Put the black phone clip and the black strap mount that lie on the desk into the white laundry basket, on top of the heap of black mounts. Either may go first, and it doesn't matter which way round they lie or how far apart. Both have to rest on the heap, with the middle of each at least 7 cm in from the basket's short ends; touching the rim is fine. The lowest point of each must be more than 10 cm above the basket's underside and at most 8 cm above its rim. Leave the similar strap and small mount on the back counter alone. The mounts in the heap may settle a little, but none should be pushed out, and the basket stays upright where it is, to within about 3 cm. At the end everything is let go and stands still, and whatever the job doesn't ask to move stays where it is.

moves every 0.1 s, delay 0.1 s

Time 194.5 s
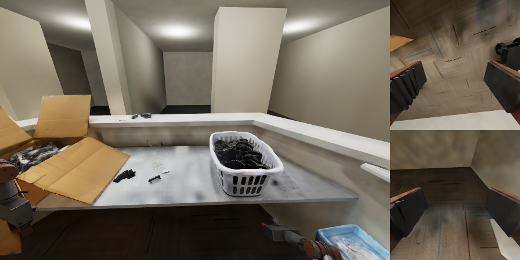C520 R608701385498566575600501501071e614657252 L320644343494599492595503470071e302572277 E500521

hold
B504498496
B509496492
B513494489
B517492486
B517491485
B518491484
B518491484
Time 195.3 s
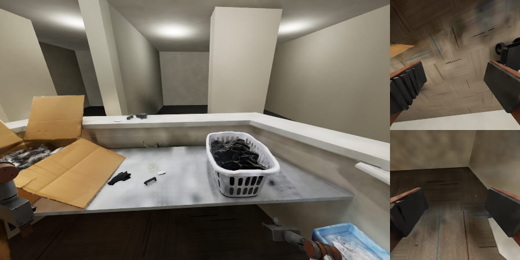C521 R608702383498566575600501501071e614658250 L320644341494599492595503470071e301573274 E500521

B518492484
B518492485
B517492485
B517491484
B517491484
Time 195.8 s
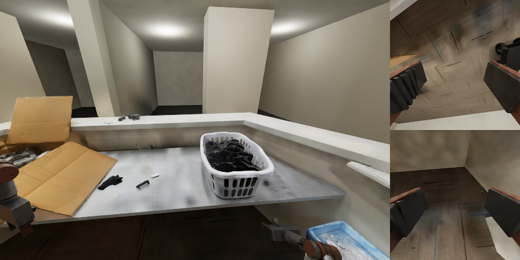C521 R612700386498566575600501501071e618656253 L324643343495599492595503470071e306571276 E500521

B518491484
B518491484
B518491485
B518491485
B518492485
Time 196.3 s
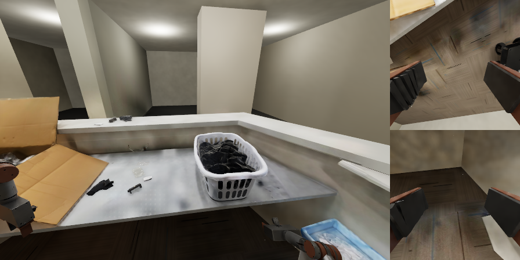C520 R613701384499566575600501501071e617657252 L324643344494599492595503469071e305572277 E500521

B518492484
B518492484
B517491484
B517491484
B517491485
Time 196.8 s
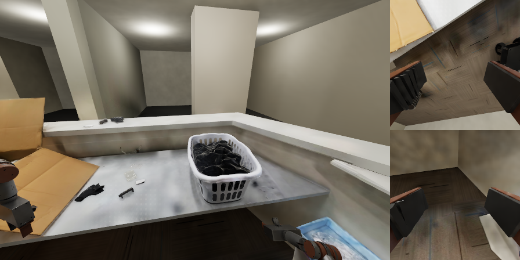C521 R612699387498566575600501502071e618655255 L324642344495599491596503470071e306570276 E500521

B518492485
B518492485
B518492485
B518491484
B518491484
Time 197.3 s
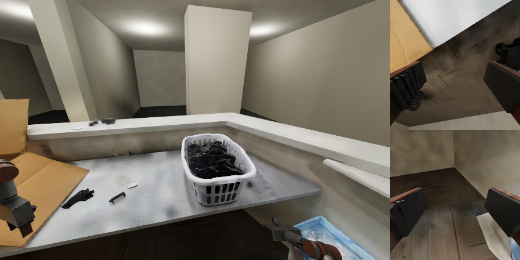C520 R615700388498566575600501501071e620656255 L326642347494599492595503469071e307571280 E500521

B518491484
B518491484
B518492485
B517492485
B517492485
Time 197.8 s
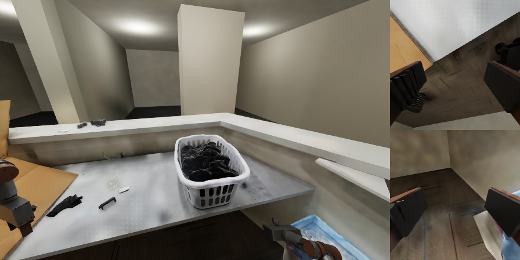C521 R613696384498566575600501501071e619652252 L325639341495599492595503470071e307567274 E500521

B517492484
B518491484
B518491484
B518491484
B518492485
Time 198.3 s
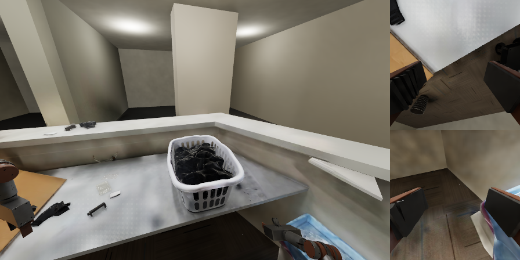C521 R613702386498566575600501501071e619657253 L324644343495599492595503470071e306573275 E500521

B518492485
B518492485
B518492484
B518491484
B518491484
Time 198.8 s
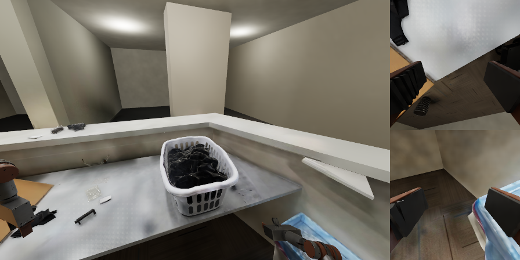C521 R615704386498566575600501501071e620660254 L326647346494599492595503470071e308575278 E500521

B518491484
B518492485
B518492485
B518492485
B518492485
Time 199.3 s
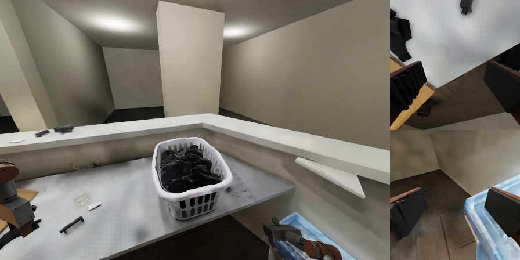C521 R613702385498566575600501502071e620658252 L325645340495599491596503471071e308573273 E500521

B518492484
B517492484
B517491484
B517491484
B518491484
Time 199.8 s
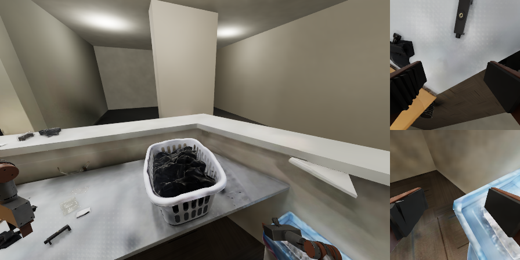C521 R611704385499566575600501500071e616659253 L322646346494599492595503469071e304574279 E500521

B518492484
B518492485
B518492485
B518492485
B518492485
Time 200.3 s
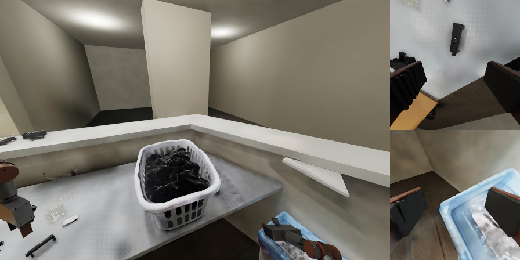C521 R617703385498566575600501501071e623659252 L328645342495599492595503470071e310574274 E500521

B518492484
B518492484
B518492484
B518492484
B518492484
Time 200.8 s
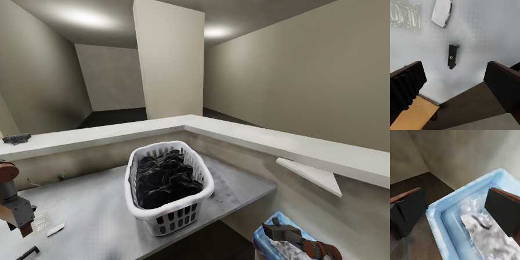C521 R611703387499566575600501501071e615659255 L322645347494599492595503469071e303574280 E500521

B518492485
B518492485
B518492485
B518492485
B513494489
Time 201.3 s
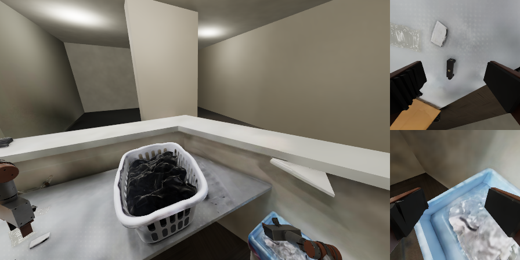C521 R612702386498566575600501501071e617658253 L324644344494599492595503470071e305573276 E500521

B509496493
B505498496
hold
hold
hold
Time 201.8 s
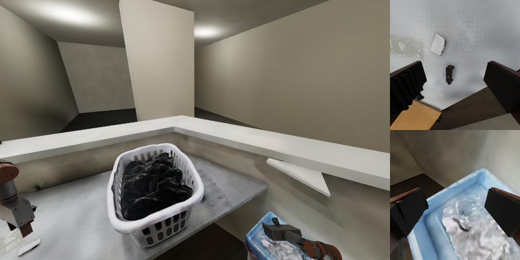C520 R610700385498566575600501502071e616656253 L322643342495599492595503470071e304571274 E507525

E682603
E682603
E636557
E566512
E516501
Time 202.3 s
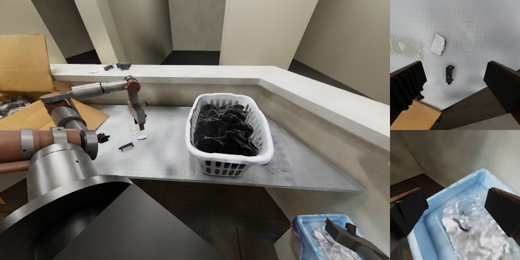C541 R675693294540566564584501446071e607648181 L411635418491599496563503423071e358564371 E534541

hold
hold
L489506496500500499493
L478512491501501499493
L469519486501502497500
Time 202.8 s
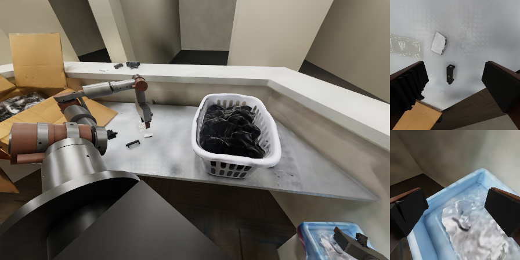C541 R678693285543566561581501442071e604648175 L416637421491600497558503419065e363570373 E536541

L462523483501503496500
L463525484501502496500
L466525485501502496500
L471525486500502497500
L475524488500501498500
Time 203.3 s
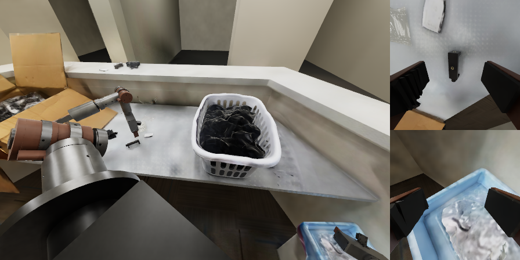C541 R678693285543566561581501442071e604648175 L398650413498600499553501415064e353588355 E536541

L483522492
L489521494
L494518496
L498514499
L499507499
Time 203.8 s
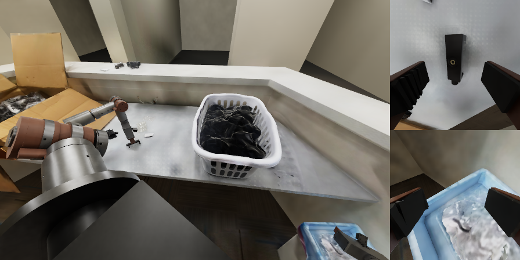C541 R678693285543566561581501442071e604648175 L393660411499600500553501415064e350593348 E536541

hold
hold
hold
L501504501
L501507502
L500507501499501499500
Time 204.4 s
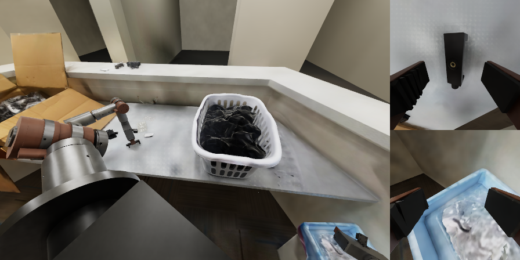C541 R678693285543566561581501442071e604648175 L393663411499600500553501415064e350594347 E536541

L500504501
L500503501
L500504500
L500505499
L500505499
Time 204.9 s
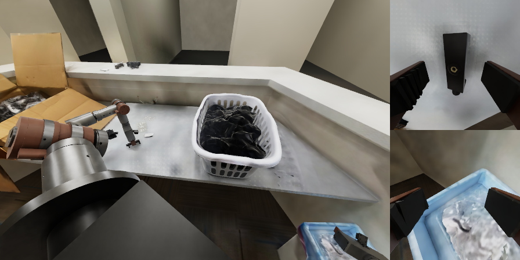C541 R678693285543566561581501442071e604648175 L393665411499600499552499414064e350594348 E536541

L500504500
L500503500
L500502500
L500503500
L500503500
